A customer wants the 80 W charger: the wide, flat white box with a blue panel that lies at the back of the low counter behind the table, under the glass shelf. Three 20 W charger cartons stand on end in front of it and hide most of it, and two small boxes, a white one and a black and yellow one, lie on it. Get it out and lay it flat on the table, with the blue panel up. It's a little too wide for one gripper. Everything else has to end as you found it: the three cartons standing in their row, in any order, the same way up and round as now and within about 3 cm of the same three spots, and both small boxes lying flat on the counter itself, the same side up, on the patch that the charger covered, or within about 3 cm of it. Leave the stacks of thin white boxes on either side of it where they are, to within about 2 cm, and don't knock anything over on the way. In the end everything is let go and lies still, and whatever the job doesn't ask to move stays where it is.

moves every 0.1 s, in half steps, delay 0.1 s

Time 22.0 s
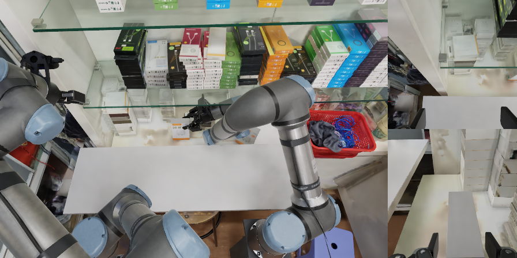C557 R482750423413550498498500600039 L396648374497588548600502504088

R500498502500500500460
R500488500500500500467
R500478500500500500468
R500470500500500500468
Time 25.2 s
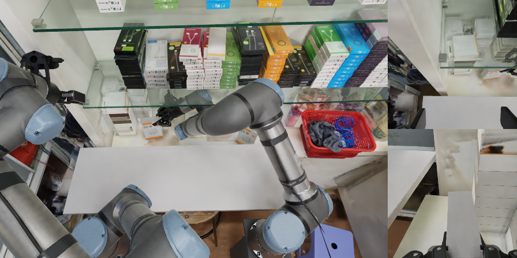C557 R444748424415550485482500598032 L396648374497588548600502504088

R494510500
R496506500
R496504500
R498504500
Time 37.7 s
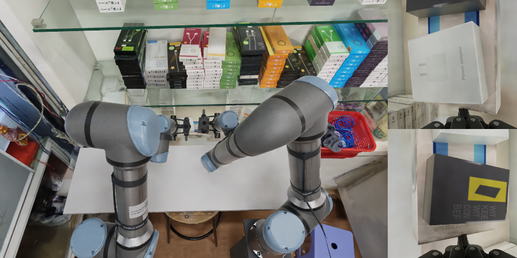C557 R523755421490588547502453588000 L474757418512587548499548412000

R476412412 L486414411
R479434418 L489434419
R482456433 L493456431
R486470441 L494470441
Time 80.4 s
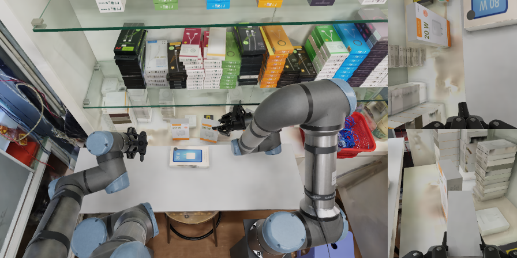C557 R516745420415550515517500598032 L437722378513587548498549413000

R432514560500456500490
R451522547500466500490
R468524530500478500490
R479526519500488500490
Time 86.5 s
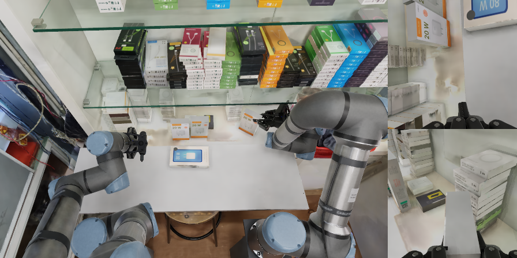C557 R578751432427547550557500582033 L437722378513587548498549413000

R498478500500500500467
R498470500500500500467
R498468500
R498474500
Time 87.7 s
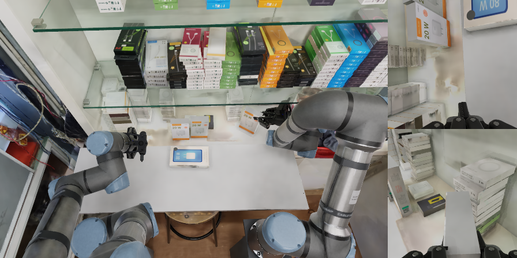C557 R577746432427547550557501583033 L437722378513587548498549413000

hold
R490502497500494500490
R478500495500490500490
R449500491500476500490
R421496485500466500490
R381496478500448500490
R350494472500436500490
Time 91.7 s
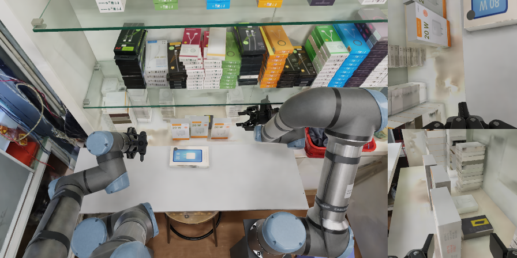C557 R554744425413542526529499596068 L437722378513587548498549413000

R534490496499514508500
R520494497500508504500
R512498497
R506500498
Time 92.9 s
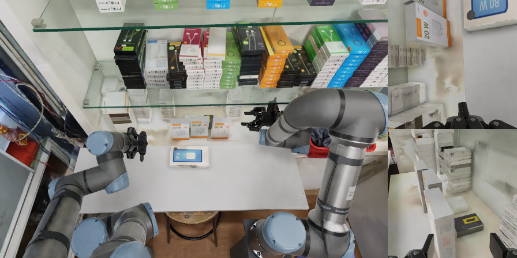C557 R558742425414539532534500594068 L437722378513587548498549413000

L500500500500500500540
L500500500500500500540
L500500500500500500540
L500500500500500500540
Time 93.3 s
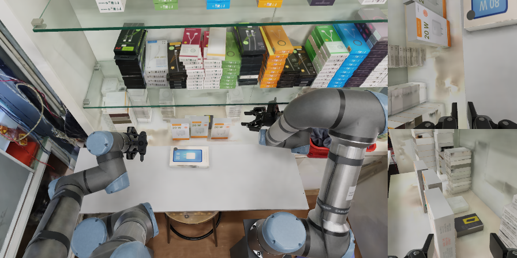C557 R558742425414539532534500594068 L437722378513587548498549413030

L500500500500500500537
L500500500500500500527
L500500500500500500527
L500500500500500500513
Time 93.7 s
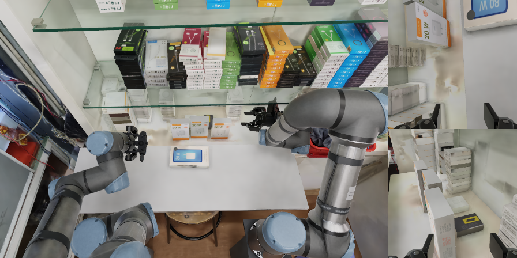C557 R558742425414539532534500594068 L437722378513587548498549413067

hold
hold
hold
hold
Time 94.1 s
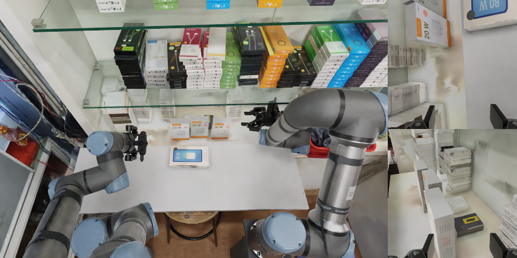C557 R558742425414539532534500594068 L437722378513587548498549413068

hold
hold
hold
hold
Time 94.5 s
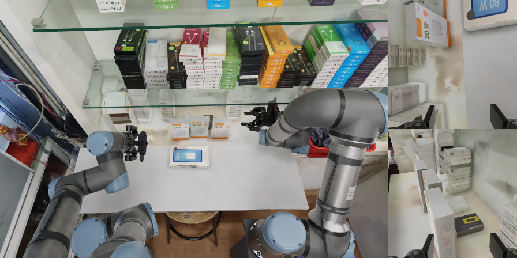C557 R558742425414539532534500594068 L437722378513587548498549413068

hold
hold
hold
hold
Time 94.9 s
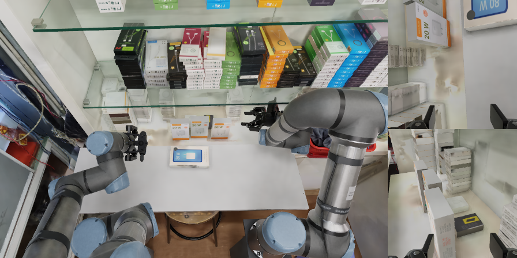C557 R558742425414539532534500594068 L437722378513587548498549413068

hold
hold
hold
hold
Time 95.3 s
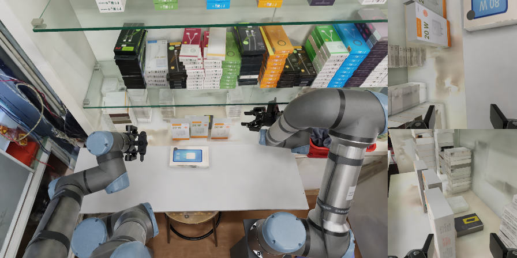C557 R558742425414539532534500594068 L437722378513587548498549413068

done
